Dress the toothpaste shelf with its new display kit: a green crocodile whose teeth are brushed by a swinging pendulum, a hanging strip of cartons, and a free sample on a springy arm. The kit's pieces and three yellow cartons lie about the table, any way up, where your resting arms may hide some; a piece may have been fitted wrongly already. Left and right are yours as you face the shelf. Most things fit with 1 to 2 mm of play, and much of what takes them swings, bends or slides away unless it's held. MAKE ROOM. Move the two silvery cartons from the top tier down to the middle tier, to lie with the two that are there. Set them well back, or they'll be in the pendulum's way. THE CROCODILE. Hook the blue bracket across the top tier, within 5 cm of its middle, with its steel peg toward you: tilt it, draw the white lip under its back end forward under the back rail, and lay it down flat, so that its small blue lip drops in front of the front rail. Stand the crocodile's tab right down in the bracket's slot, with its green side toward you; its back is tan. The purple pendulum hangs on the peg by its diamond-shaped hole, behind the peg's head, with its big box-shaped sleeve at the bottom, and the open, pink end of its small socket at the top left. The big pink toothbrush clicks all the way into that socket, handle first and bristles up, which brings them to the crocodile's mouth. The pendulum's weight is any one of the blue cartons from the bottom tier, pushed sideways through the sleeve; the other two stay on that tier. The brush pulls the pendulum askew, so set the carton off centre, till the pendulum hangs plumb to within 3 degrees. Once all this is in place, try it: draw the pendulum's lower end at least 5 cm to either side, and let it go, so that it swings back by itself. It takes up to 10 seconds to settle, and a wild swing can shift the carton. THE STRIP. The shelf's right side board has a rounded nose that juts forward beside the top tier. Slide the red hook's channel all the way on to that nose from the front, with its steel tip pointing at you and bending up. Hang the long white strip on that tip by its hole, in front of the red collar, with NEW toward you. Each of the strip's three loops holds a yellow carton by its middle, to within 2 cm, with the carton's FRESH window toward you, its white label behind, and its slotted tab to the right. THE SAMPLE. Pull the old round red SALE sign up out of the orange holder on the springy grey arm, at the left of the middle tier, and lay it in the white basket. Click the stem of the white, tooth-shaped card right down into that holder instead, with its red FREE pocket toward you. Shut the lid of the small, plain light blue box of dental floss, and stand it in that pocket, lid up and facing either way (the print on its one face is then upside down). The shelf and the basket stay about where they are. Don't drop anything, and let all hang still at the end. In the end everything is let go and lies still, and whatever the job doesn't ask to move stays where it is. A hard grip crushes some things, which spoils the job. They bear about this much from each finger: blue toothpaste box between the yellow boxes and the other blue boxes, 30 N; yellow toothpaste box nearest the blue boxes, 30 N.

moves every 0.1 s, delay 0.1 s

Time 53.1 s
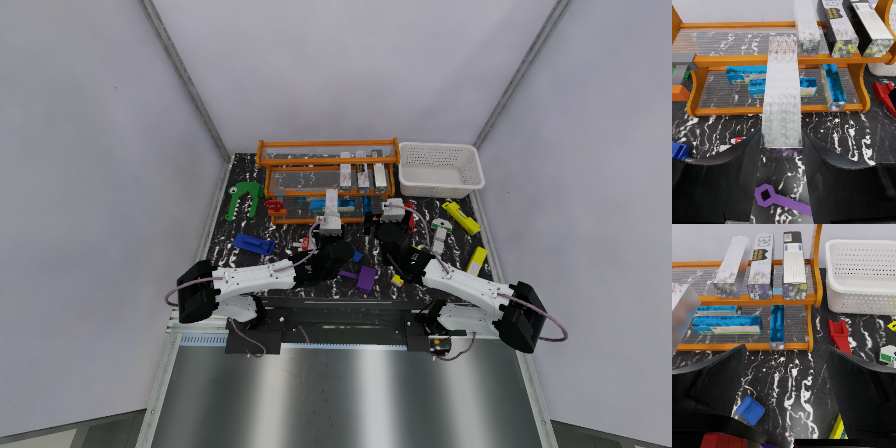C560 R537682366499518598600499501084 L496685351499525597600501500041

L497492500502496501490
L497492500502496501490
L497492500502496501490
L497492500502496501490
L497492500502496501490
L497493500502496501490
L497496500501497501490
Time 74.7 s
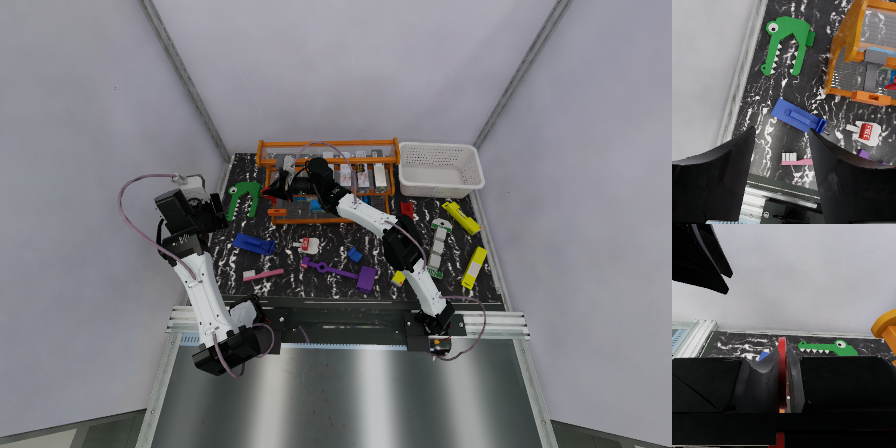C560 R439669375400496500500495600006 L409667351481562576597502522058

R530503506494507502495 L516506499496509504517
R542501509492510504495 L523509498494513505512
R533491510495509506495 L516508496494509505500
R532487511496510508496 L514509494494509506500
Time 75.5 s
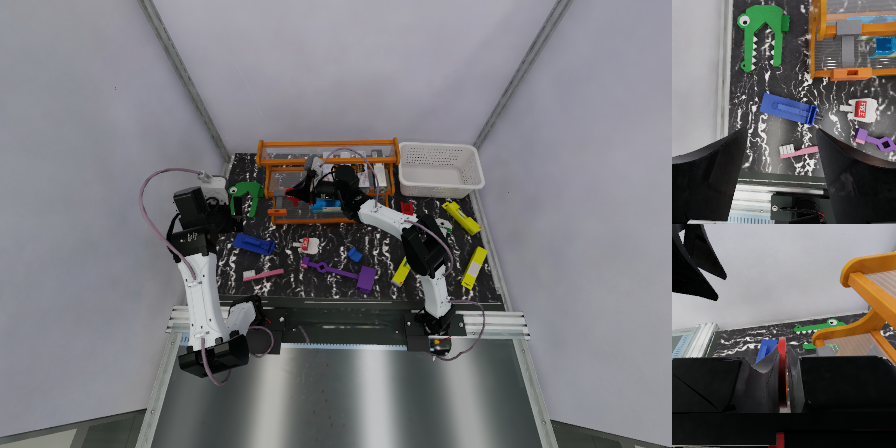C560 R460671377401494515514508599006 L421670351494567574600509500074

R534494511494511507495 L512509494494509507500
R541500510492512506495 L517510494493511508500
R531499510494510505495 L513508495494509507500
R532497511494510506495 L511509495493508507500
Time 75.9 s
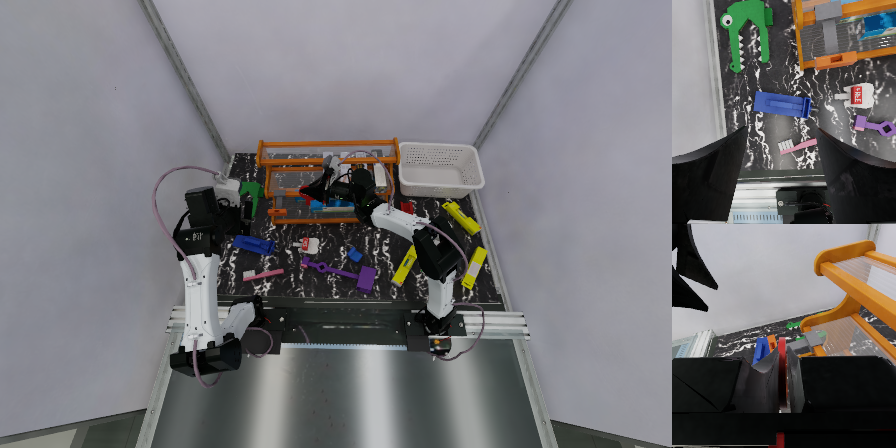C560 R471670380404491525524514596006 L427672350499570571598513488074

R533498510493510506495 L511510495493508507500
R541504510491511506495 L515510495493511508500
R532502510493510505495 L511508495494508507500
R533500511493510506495 L510508495494508507500
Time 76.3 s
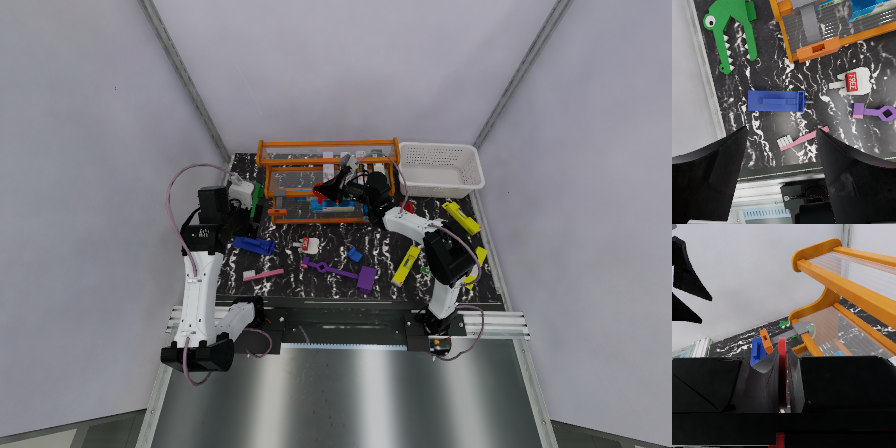C560 R483670383407490535532521592006 L432674350503574567596517477074

R533501509492510506495 L511508496494509507500
R540504510491511506495 L516509496493511508500
R532503510493510505495 L511508496494508507500
R533502511493510505495 L511508495494508507500
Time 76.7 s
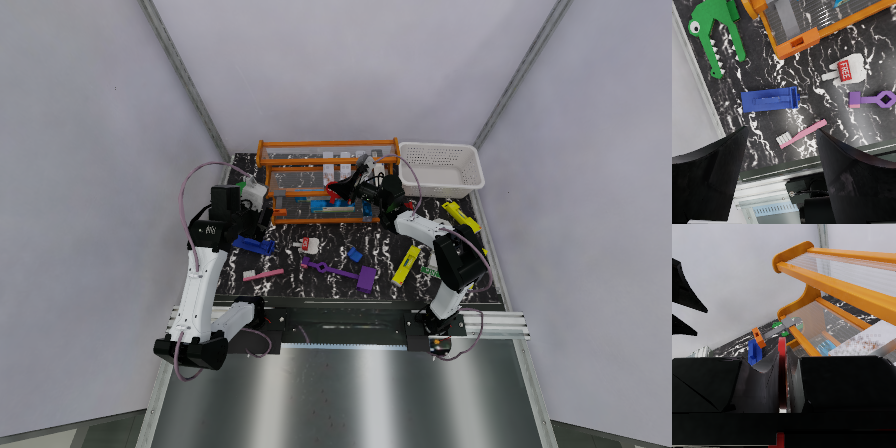C560 R495670385411488544540529587006 L438676349507578562591520465074

R534503509492510505495 L511508495494508508500
R541507510490511505495 L515509495493511508500
R533505510492510504495 L511508496494509507500
R533505511492510505495 L509508495494508507500
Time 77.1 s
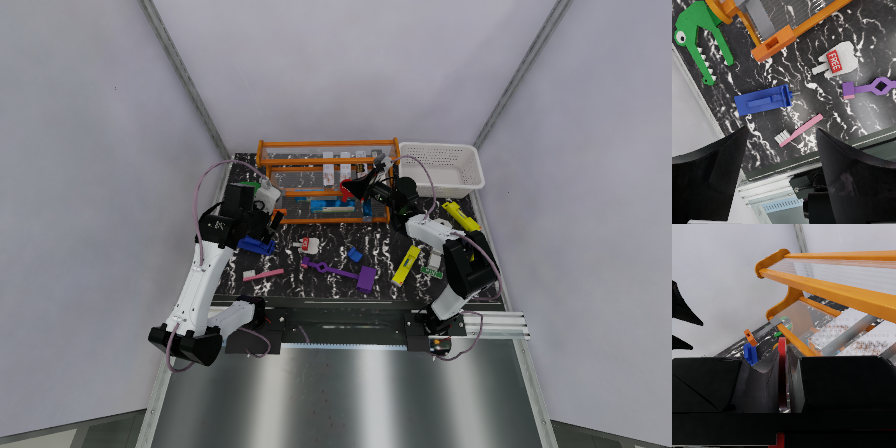C560 R507669388417488554547535581006 L444678349509582557586523454074

R534507509491509505495 L510508495494509508500
R541510510489511505495 L516508495494512508500
R533508510491509504495 L511508496495509507500
R532507509491509505495 L509510496494509507500
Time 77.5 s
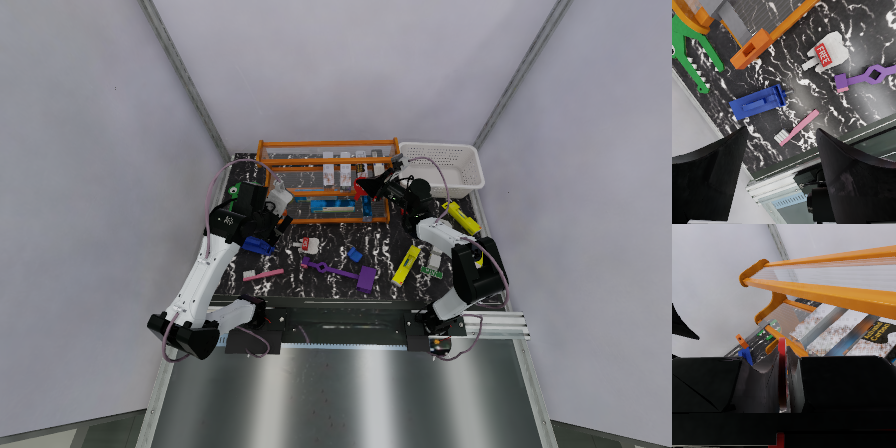C560 R519668391423488563553542573006 L450680348511585552579524443074

R533511508490509505495 L508510496494509508500
R541516510487510505495 L512512497493512509500
R533514510489509504495 L508510497495509507500
R532512509489508504495 L506512498495509507500
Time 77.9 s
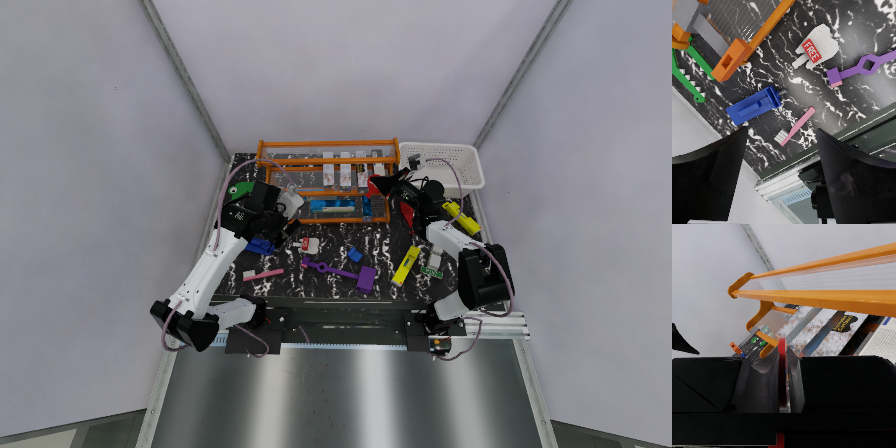C560 R531668393430488571558548566006 L455683348512588545571524434074

R532514507488508504495 L505512499495510507500
R540517508486509505495 L508516499493513509500
R533517508488508504495 L506514499494511508500
R531518508487507504495 L506516500494511507500
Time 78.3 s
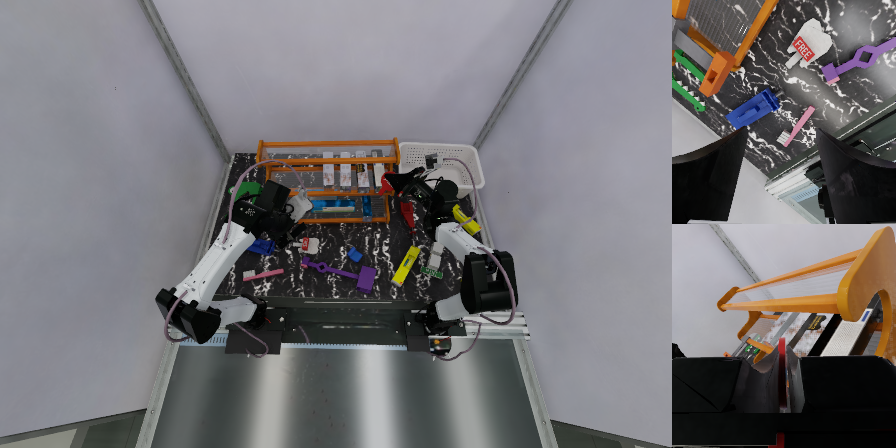C560 R544667396439490578563554556006 L458687349511591540563525426074

R531519509487508505495 L505516501494512507500
R537519510486509505495 L507520502493514507500
R542520516485512507495 L508527505492517509500
R539521521483513508495 L508531506491519508500
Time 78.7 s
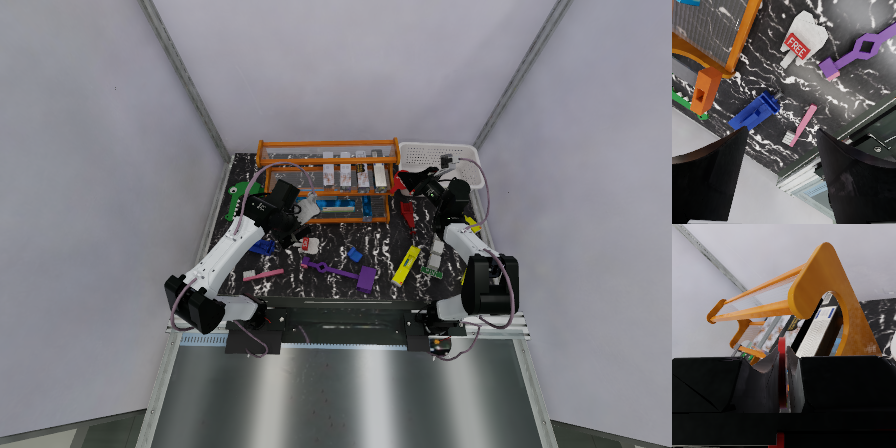C560 R556668398447494584565560546006 L461691350509594534553524418074

R528520519485511507495 L507526505493517506500
R526520529485514507495 L508530506492518506500
R526520538484516508495 L508534506491520507500
R521518535487514507495 L507530503492517506500
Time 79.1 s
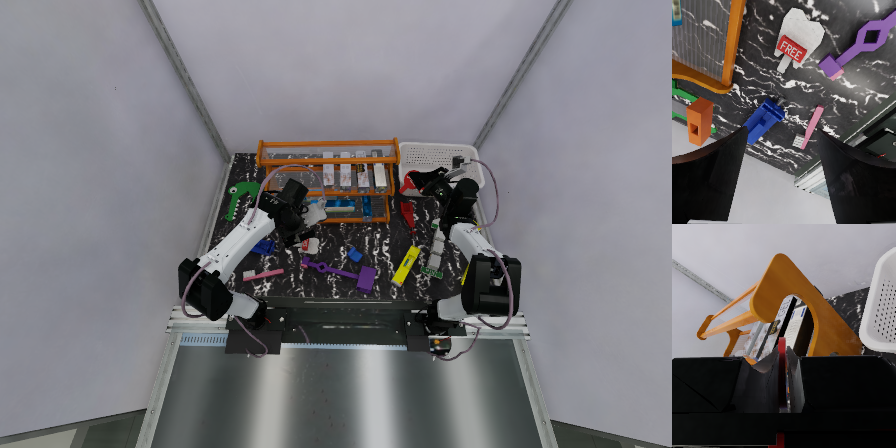C560 R565671402457501590566569531006 L463698353506596526538522410074

R524523538485516508495 L507534504491518507500
R526526540484518508495 L507535504490519507500
R522522536486515507495 L505530501491516506500
R525523538486517507496 L506533502490517507500
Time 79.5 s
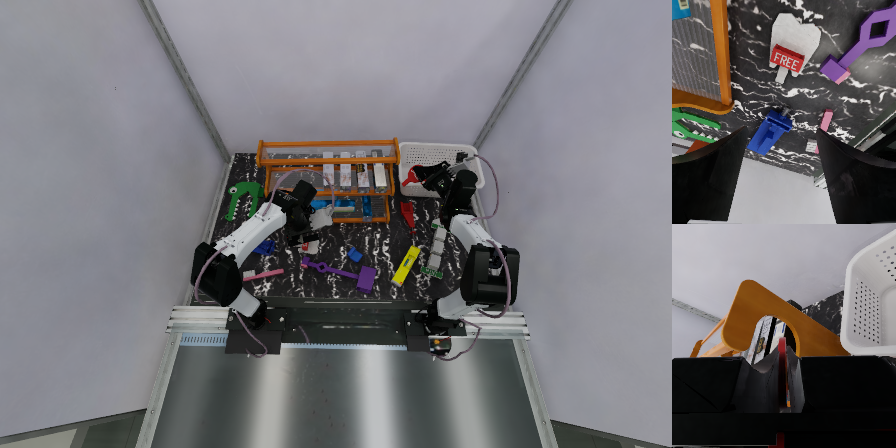C560 R571675411469508595564575514006 L466707357503598518522517404074

R527526539484518508495 L507532504491519506500
R523523535487516507495 L506525503492516505500
R525526537485517507495 L507528505491518505500
R527529537484519508495 L508528506491519506500
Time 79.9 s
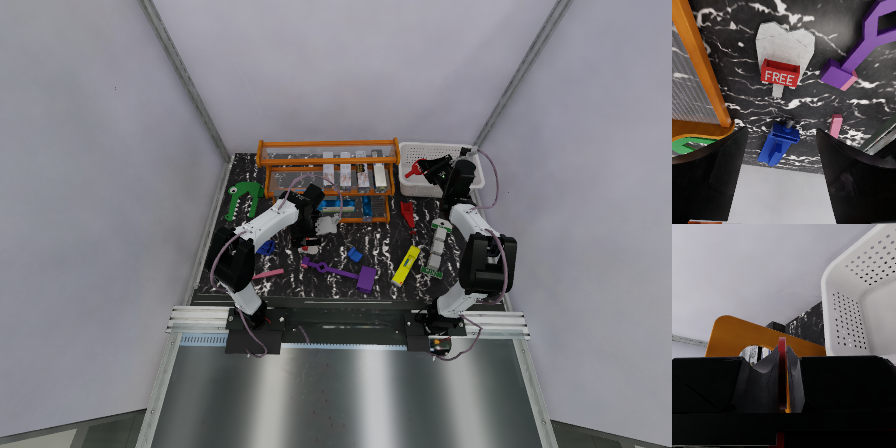C560 R578678420482517597560580498006 L468717359498600509506510401074

R523525533486516507495 L507521505493516504500
R525527535485517507495 L504515500494511503500
R526531535484519508495 L499505496496507501500
R523527531486516506495 L498499496498504500500
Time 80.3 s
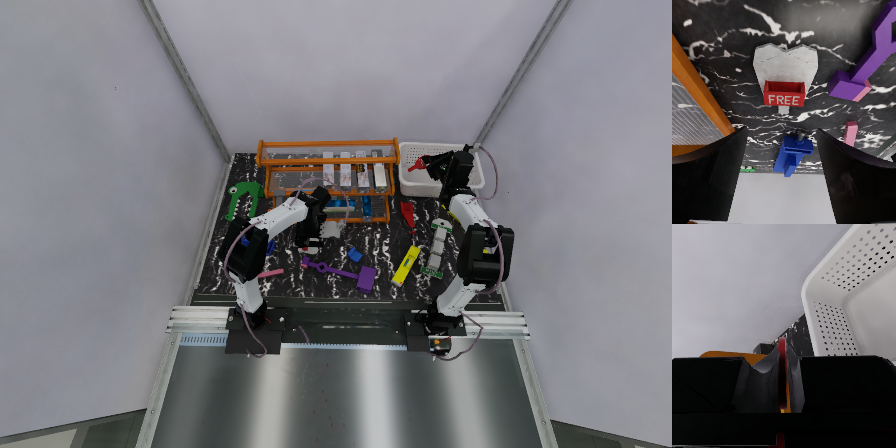C560 R584681428494526596554582481006 L471724361495600505493505400074

R525531533485517507495 L498499495498503500500
R526534533483518508495 L498499495498502500500
R523529530486516506495 L497499494497501501500
R525533530485518507495 L497499494497501501500
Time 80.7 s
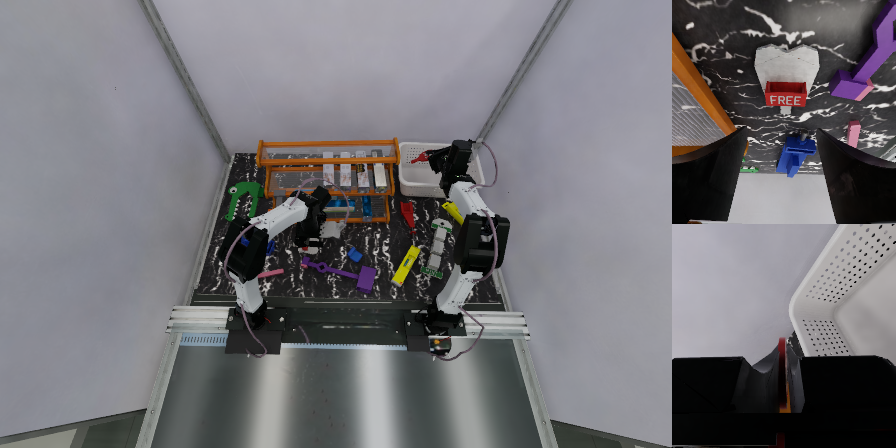C560 R591684438506535593545582466006 L471724362495600506492505400074

R526537529482519508495 L497499494497501501500
R523533527485516506496 L497500493497501501500
R524538527484517506495 L496500493497501501500
R525546524482518507495 L496501493497501501500
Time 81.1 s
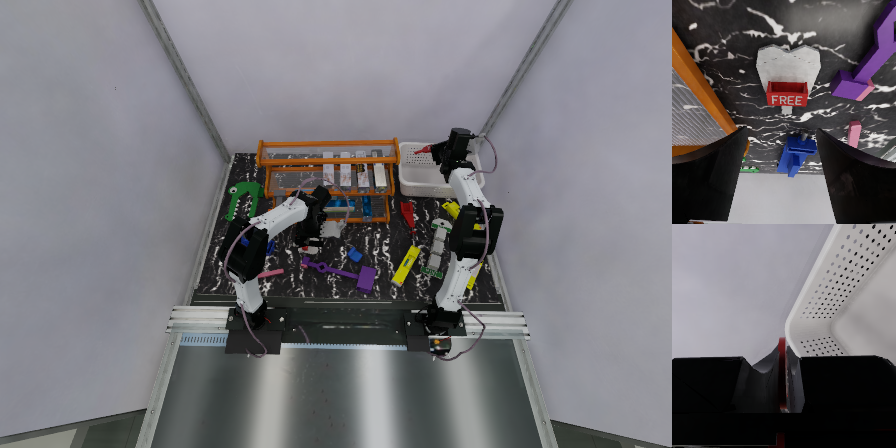C560 R597686446516544588534581453006 L471723362495600506492506401074

R522555524482516506496 L496501493497501501500
R518567518483512505495 L496500493497501501500
R512564505484508503495 L496500493497501501500
R509564503487506502495 L496501493497501501500
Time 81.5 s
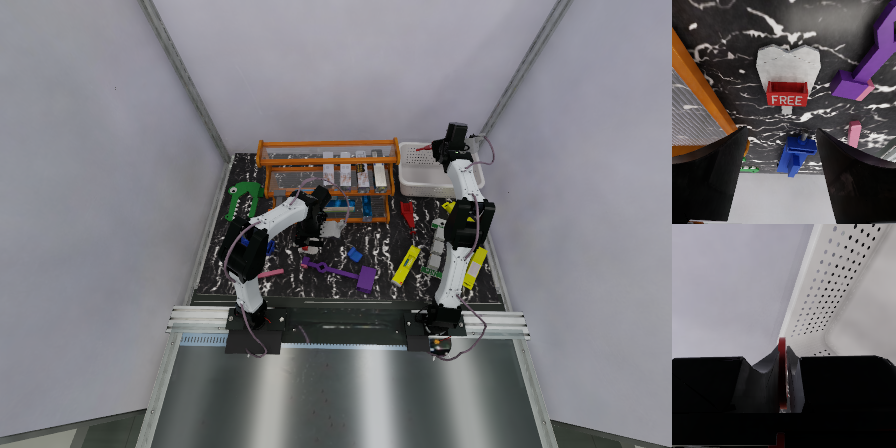C560 R603695453524555580524577441006 L471723362495600506492506401074

R507558506490504501495 L496500493497501501500
R506545508494503500496 L496501493497501501500
R506553509493503500495 L496501493497501501500
R506557510493503499496 L496501493497501501500
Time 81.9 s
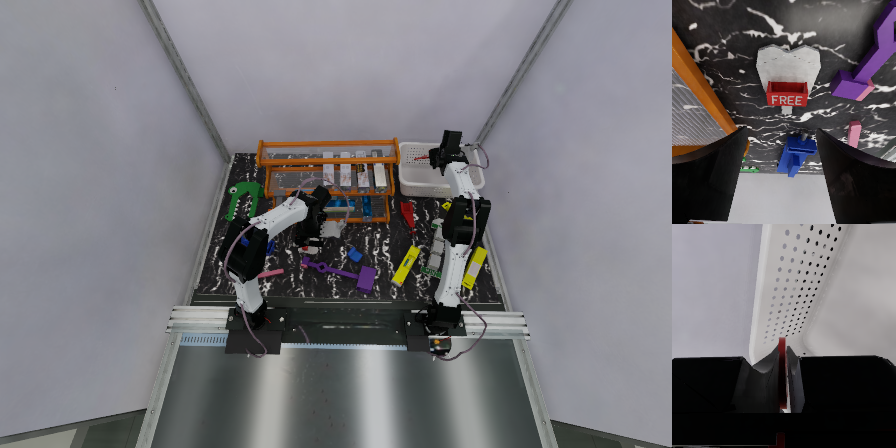C560 R603708452524562575522571433006 L471723362495600506492506401074

R506550510495503499496 L496501493497501501500
R506551510495503499495 L496501493497501501500
R506547510496503499495 L496500493497501501500
R507543511496503499495 L496501493497501501500
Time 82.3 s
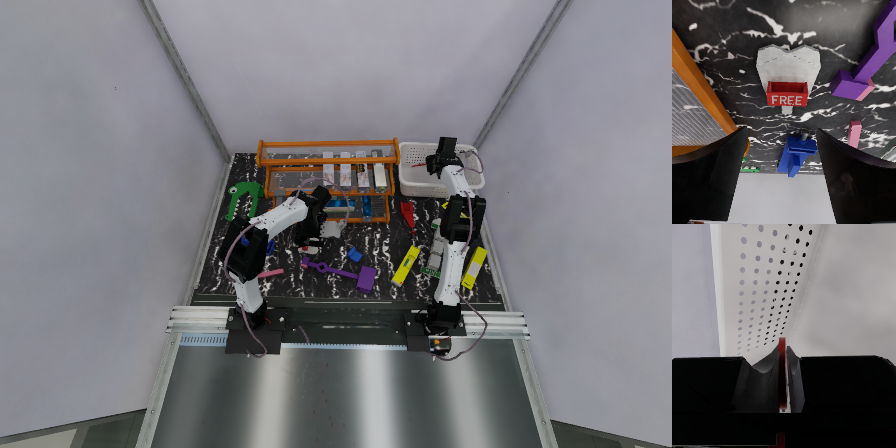C560 R604720453524567571521567429006 L471723362495600506491506401074

R507541513497502499495 L497500493497501501500
R508536513497502499495 L497501493497500501500
R508532512497502499495 L497501493497500501500
R507528509498502499495 L497500493
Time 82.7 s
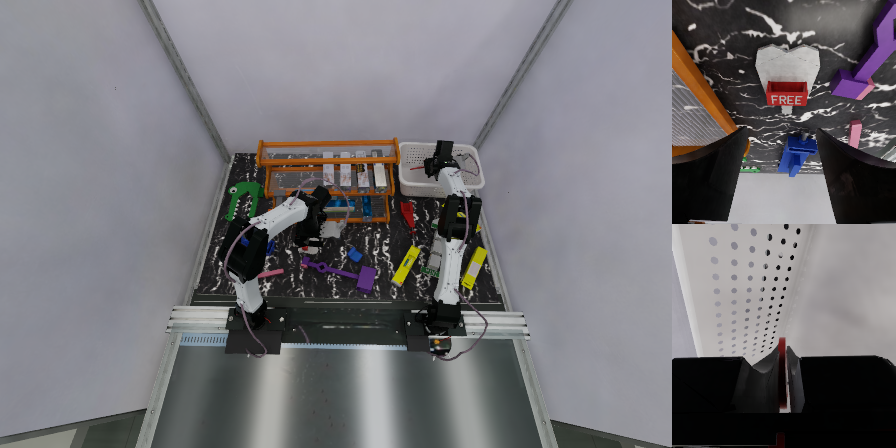C560 R605727456524568570521566428006 L471723362495600506490505401074

R506528507497502499495 L497501493
R505529505496502499495 L497501493
R505529507497502499495 L497501493
R506531506496502499495 L497501493
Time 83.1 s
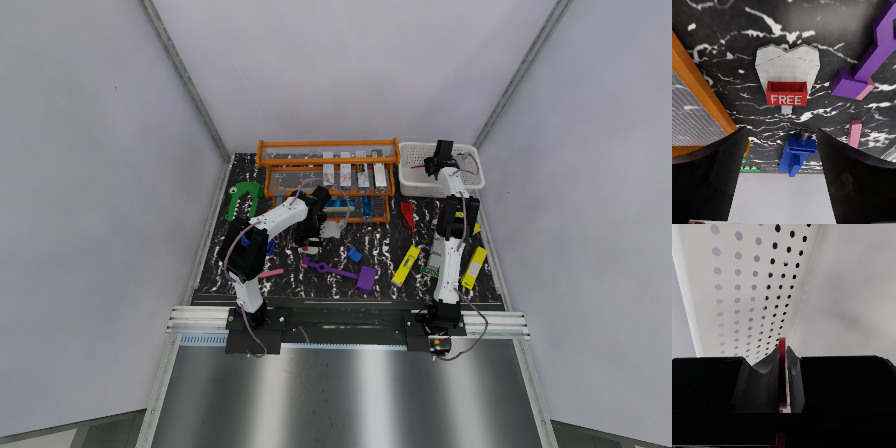C560 R606728459524566571521568429006 L471723362495600506490505401074

R506532505495502499495 L497501493
R506529504495502499495 L497500494
R505528501495502499496 L498500495
R504527498495501500495 L498501496
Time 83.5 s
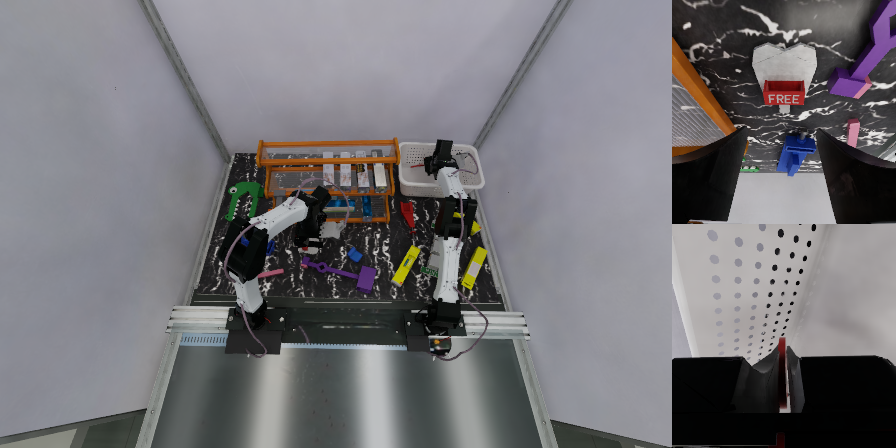C560 R606729461525566571520568430006 L470723361495600504490504401074

R503526498495501499495 L499501497
R503526498495501499495 L499501498
R502525498496501499495 L499501498
R502525498496501499495 L499500498
R502526499496501499495 L499500498
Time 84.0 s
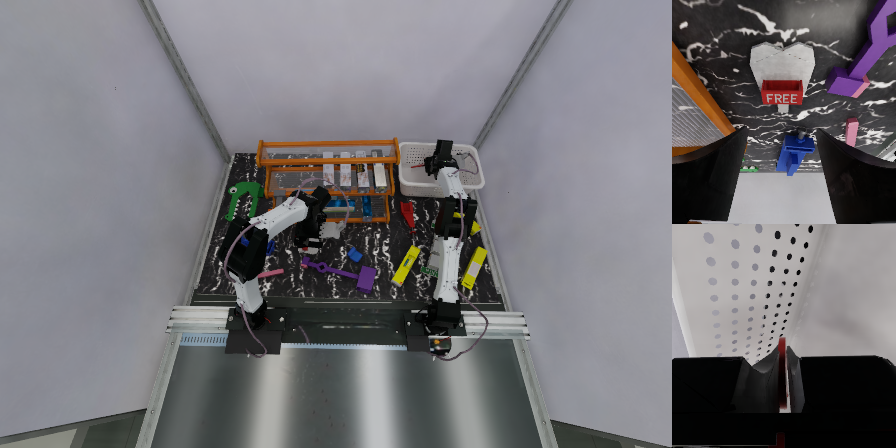C560 R607730461525566571520568429006 L470723361494600504490503401074

R502526499496501499495 L499501498
R502525499496501499496 L499501498
R502526499496501499495 L499501498
R502525499496501499495 L499501498
R502525499496501499495 L499501498
R502525499496501499495 L499501498
R502525499496501499496 L499501498
R502525499496501499495
R502523499496501499495
R502516499497501499495
R501505499
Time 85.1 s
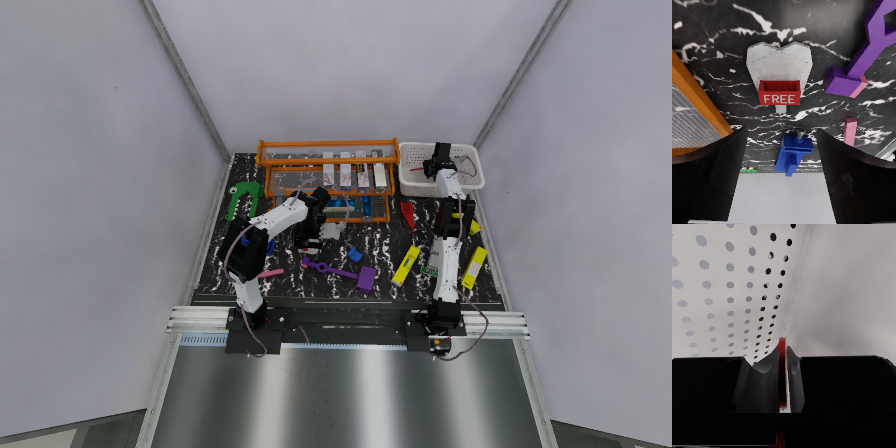C560 R607736460525569568520565427006 L470724360494600503490502400074

R501496500
R501494501
R501494501
R501494501
R501494501
R501494501
R501494501
R500494501
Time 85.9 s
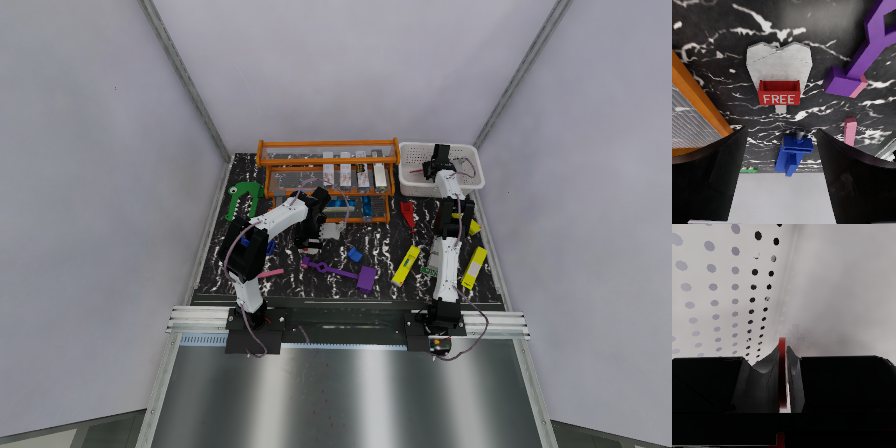C560 R607738460525570567520564426006 L470724360494600503490502400074

R500494501
R500495501
R500495501
R500496501
R500497500
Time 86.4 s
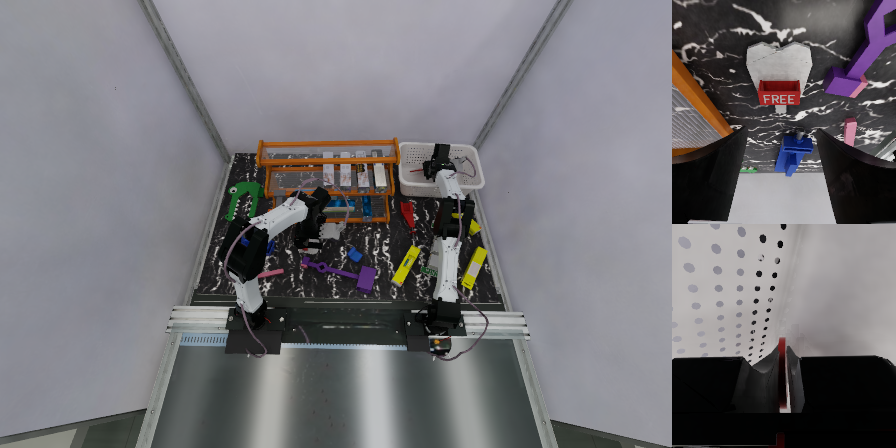C560 R607737460526569568520565426006 L470724360494600503490502400074

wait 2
L505509503501500499500
L509518505502499499500
L511524507502499498500
L512521507502499498500
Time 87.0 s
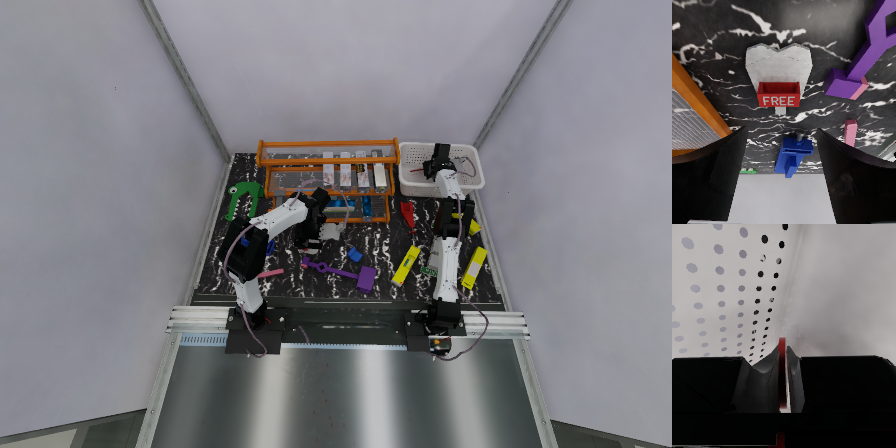C560 R608736460526569568520565426006 L470725360495600504490503401074

L510522506
R499498500 L507524504
L505525502
R499498500 L504522501
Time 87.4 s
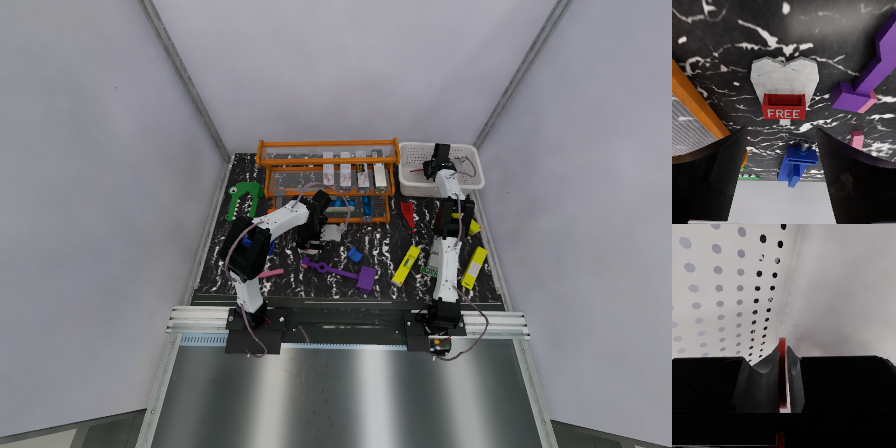C560 R608737460526569567520564426006 L472728361496600506490505401074

R499498500 L505519501499498501500
R499498500 L505518501
R499498500 L504520501498498501500
R499498500 L503521500498498501500
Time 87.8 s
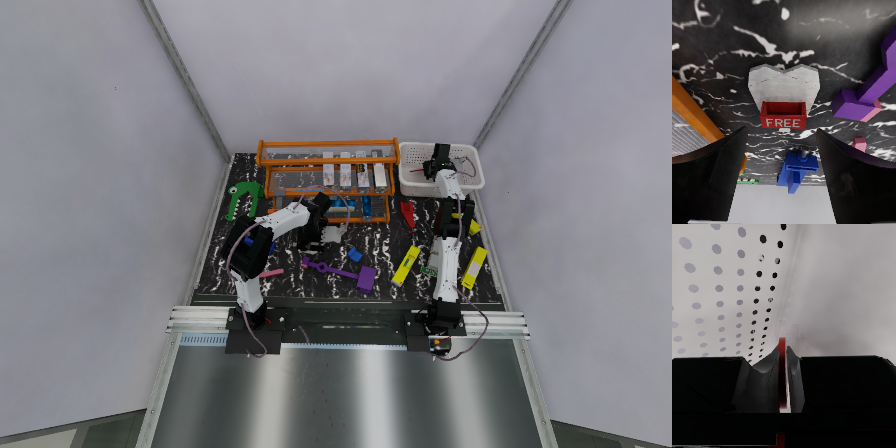C560 R608737460526569567520564426006 L472731361496600506490505401074

R499498500 L502521500498498502500
R499498500 L502517500
R499498500 L502514500
R499498500 L503512500
